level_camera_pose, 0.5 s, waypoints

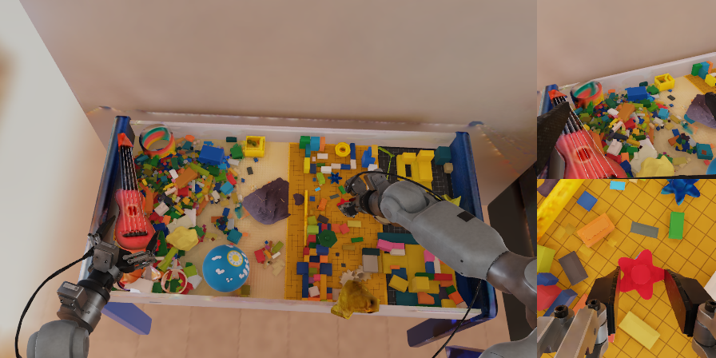R 241 1237 522, -24 91 34, 83 0 56, 38. L -271 983 369, 30 30 91, 95 0 -31, 100. Camera 1283, 2 90 44, 100 -2 0
R560809381476591534583500556038 L432746342530530591595500469100

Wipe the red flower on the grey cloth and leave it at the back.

R540805384477591535583500555000
